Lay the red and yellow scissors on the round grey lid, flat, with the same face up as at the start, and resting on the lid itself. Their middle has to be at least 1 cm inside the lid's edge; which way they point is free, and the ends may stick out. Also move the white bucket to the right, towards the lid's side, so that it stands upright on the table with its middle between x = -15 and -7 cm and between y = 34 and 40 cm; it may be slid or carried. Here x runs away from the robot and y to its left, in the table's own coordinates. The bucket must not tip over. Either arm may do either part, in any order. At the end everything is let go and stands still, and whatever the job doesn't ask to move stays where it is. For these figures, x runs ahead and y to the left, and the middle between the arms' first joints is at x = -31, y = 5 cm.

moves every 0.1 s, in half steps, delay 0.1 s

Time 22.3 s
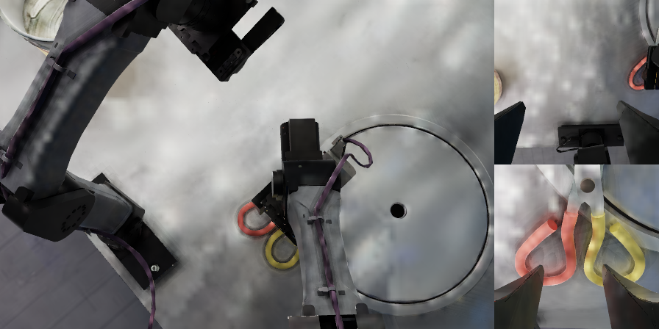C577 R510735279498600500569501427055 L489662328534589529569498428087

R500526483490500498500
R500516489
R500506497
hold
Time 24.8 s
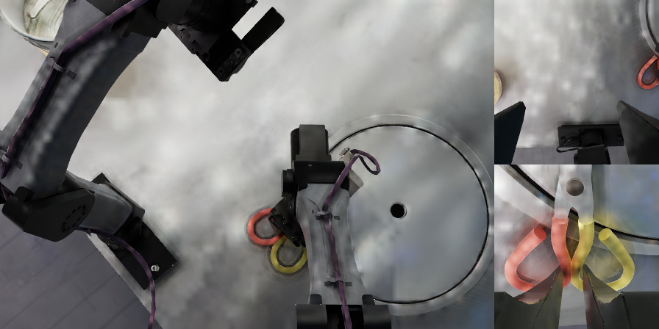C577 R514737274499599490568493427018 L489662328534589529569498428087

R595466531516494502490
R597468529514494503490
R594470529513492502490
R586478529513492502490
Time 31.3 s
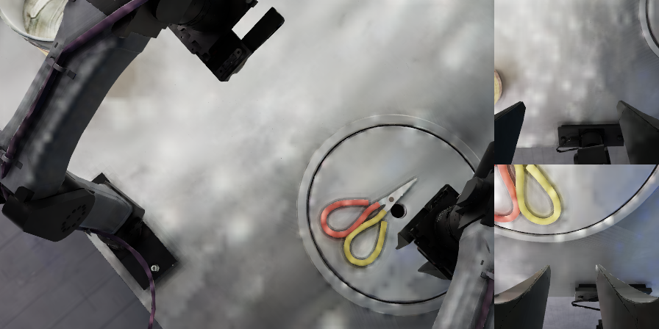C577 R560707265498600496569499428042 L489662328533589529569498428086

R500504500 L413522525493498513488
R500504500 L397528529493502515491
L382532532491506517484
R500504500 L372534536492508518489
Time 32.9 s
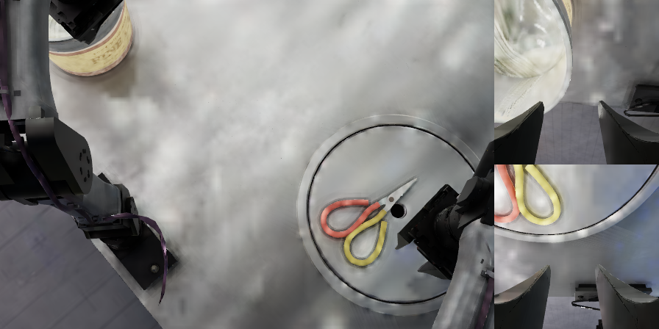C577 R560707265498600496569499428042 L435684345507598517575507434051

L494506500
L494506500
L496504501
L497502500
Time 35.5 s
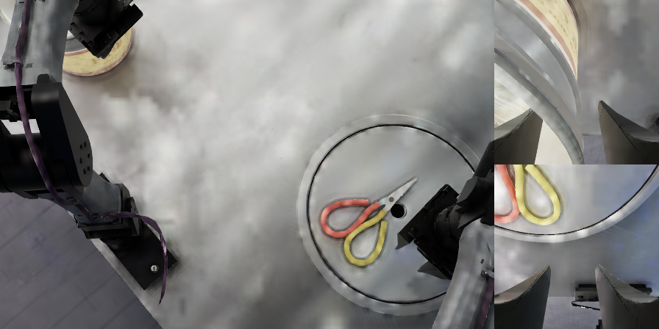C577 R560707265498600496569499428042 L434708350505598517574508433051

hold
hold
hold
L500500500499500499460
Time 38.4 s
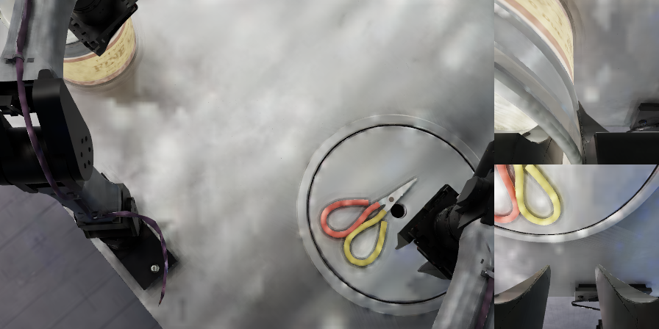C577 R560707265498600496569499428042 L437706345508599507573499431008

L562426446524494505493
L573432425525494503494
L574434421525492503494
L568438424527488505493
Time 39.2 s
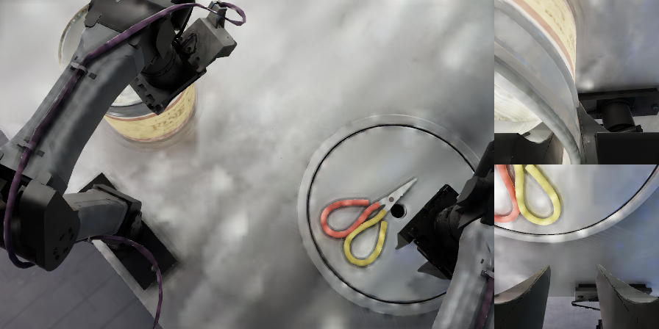C577 R560707265498600496569499428042 L465701316509600501567495426008

L538464458534476506493
L520484484534474506493
L507502502534474506493
L495512515534476506493
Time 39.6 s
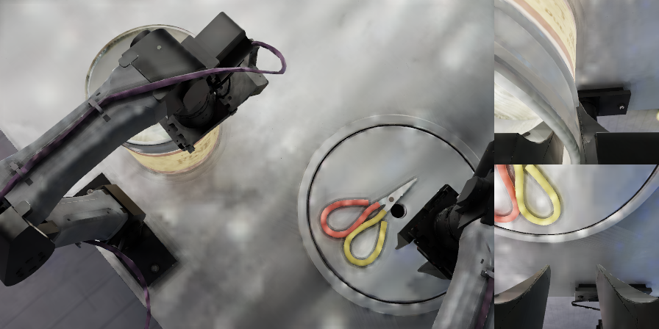C577 R560707265498600496569499428042 L476701304508600502568496426008

L493518515528480506493
L488516520522482506493
L485514519518484508494
L480506519515484507494
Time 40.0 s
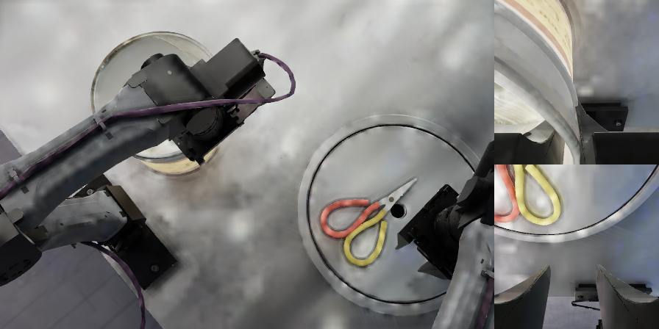C577 R560707265498600496569499428042 L478705303509599509569501427007

L476502518514484509494
L477500516513484507494
L477498516513484507494
L477498516513484507494
L477498516513484507494
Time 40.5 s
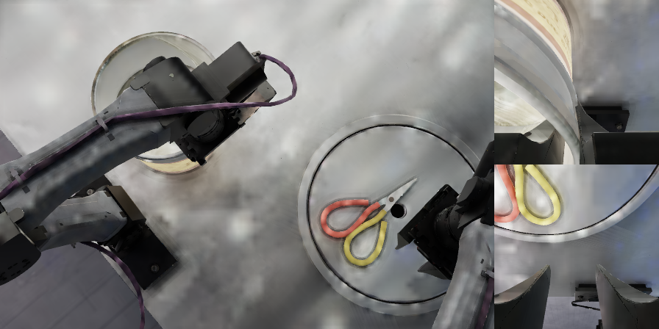C577 R560707265498600496569499428042 L479706303508599511569502428007

L477498516511486509494
L480500514510488507494
L484500512508492506494
L487500510506496506494
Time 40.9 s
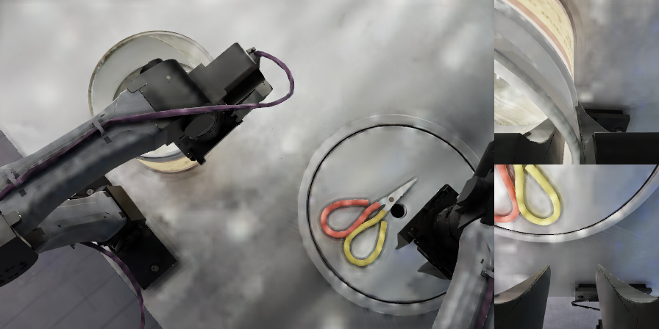C577 R560707265498600496569499428042 L478706304507599515573505431008

L490500507503498506494
L493500507
L493500507
L493500507
L493500507
L493500507
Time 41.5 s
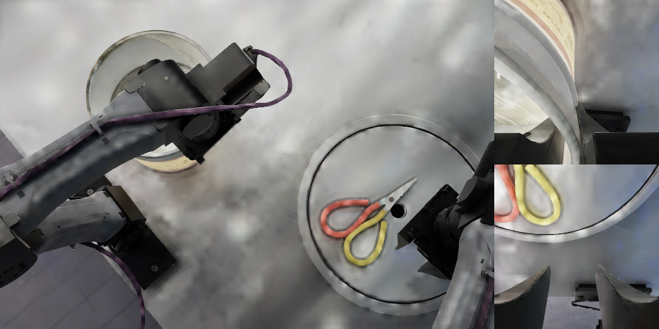C577 R560707265498600496569499428042 L477706304507598516574506433008

L494500506
L496500504
L496500504
L496500504
L496500504
L497500503
L497500503
L498500504
hold
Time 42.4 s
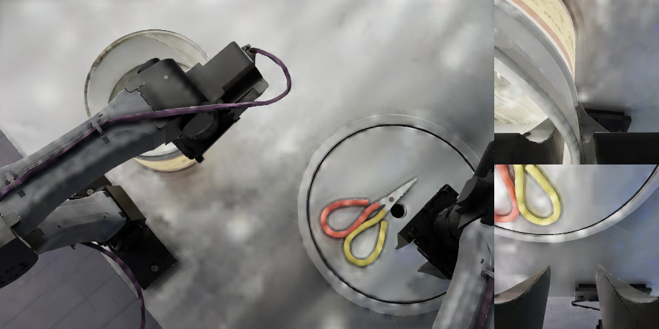C577 R560707265498600496569499428042 L477706305506599516574507433008

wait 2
L500500503501502501540
L500500503503502500540
L509500497499502496531
L532504478488504481500
L533504477486504480500
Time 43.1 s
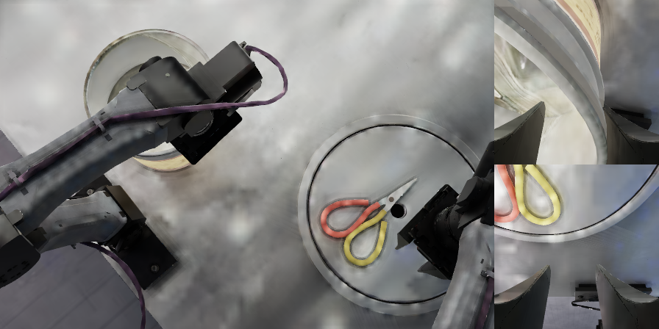C577 R560707265498600496569499428042 L472705308496597522573518435049

L532504475486504480500
L530504474485504481500
L526504472483504483500
L525480468485502484500
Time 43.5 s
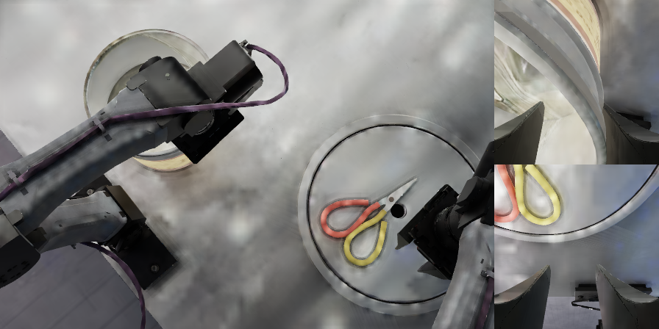C577 R560707265498600496569499428042 L472705308497597523573518435051

L522456468486502486500
L523418469491502481500
L529396472496502476500
L540386470498502472500
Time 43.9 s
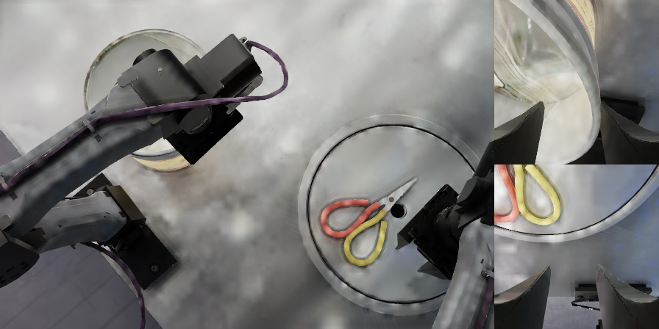C577 R560707265498600496569499428042 L473697306499598521573515433051

L550386469498502472500
L570410469496502473500
L586438471495500477500
L576468472490498484500
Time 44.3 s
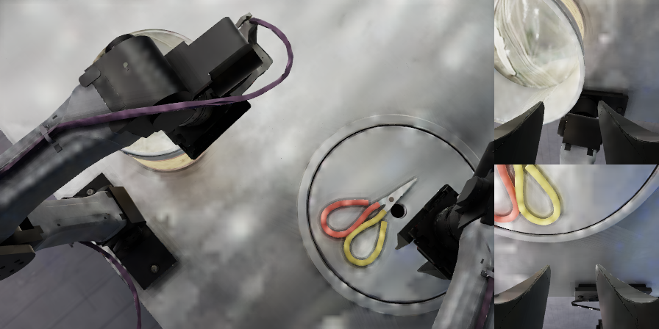C577 R560707265498600496569499428042 L479678304511596527573511432051

L562478472489496488500
L536488477489496491500
L523494481489496494500
L513500485490496496500
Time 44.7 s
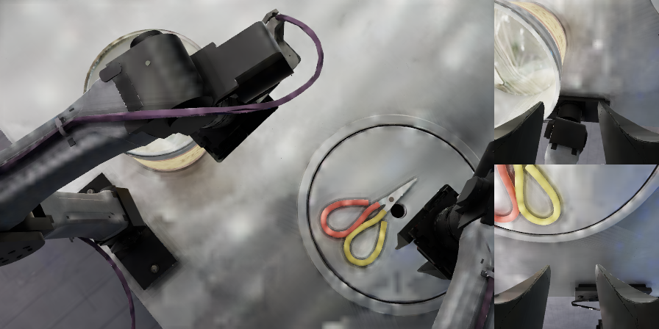C577 R560707265498600496569499428042 L487675303516595527573507432051

L513500485490498498500
L513500485490500498500
L513502485490500498500
L510502485492500497500
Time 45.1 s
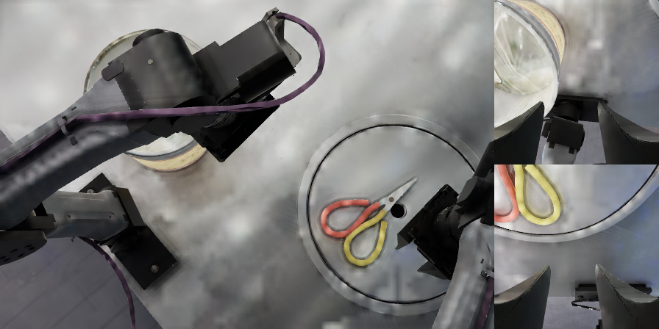C577 R560707265498600496569499428042 L488675303516595526574506433051

L507502487493502496500
L504500490494502497500
L503500494
hold
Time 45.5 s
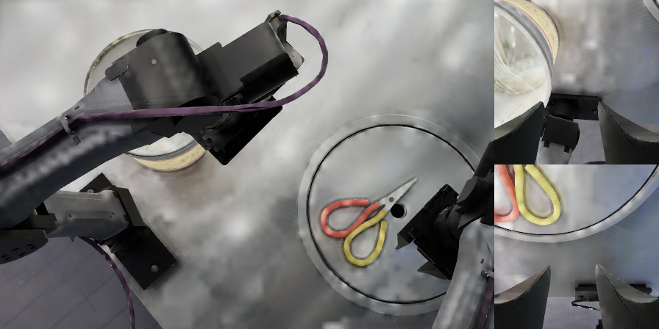C577 R560707265498600496569499428042 L489675301517596524574504433051

hold
hold
hold
hold
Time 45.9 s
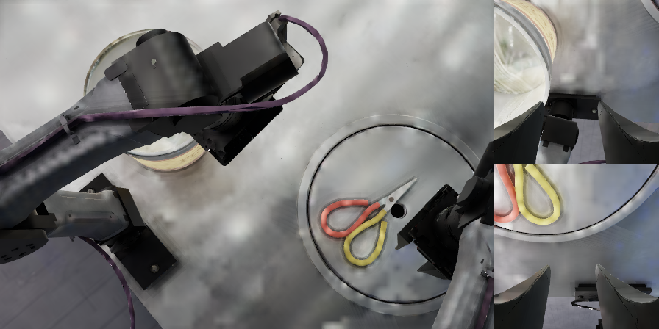C577 R560707265498600496569499428042 L489675301517596523574503433051

hold
hold
hold
hold
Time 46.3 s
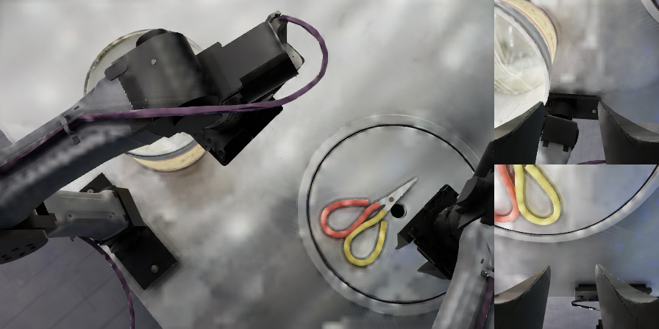C577 R560707265498600496569499428042 L489675301517596523574503433051

hold
hold
hold
hold
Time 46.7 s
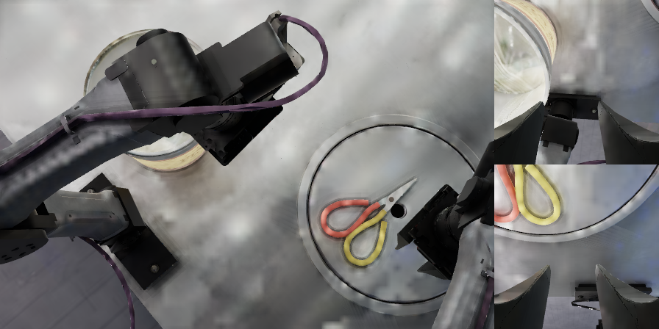C577 R560707265498600496569499428042 L489675301517596523574503433051

hold
hold
hold
hold
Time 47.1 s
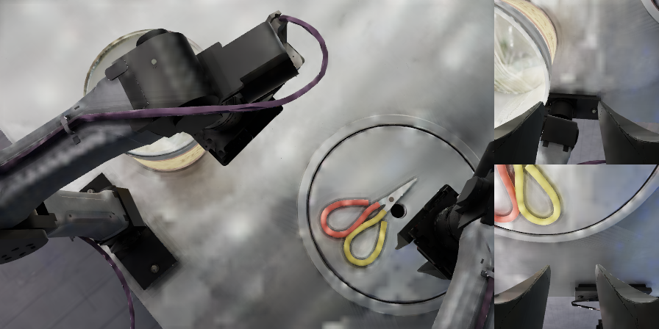C577 R560707265498600496569499428042 L489675301517596523574503433051

done
